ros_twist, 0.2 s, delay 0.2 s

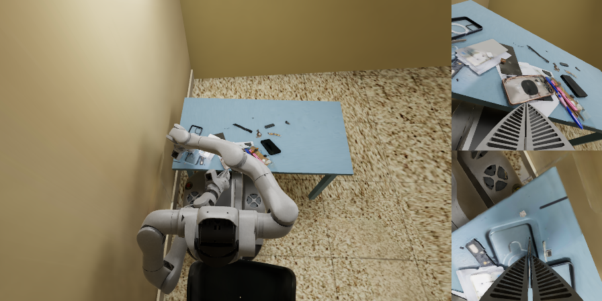R 515 201 18, 26 -7 -96, 50 86 7, 4. L 373 -16 66, 77 -28 -57, 2 -89 46, 0. Camera -196 -41 1354, 48 3 -88, 4 -100 -1

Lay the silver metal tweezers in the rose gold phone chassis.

right_twist: {linear: {x: -0.006, y: -0.040, z: 0.116}, angular: {x: 0.00, y: 0.00, z: 0.00}}
right_gripper: {position: 0.001}
left_twist: {linear: {x: 0.000, y: 0.000, z: 0.000}, angular: {x: 0.00, y: 0.00, z: 0.00}}
left_gripper: {position: 0.000}
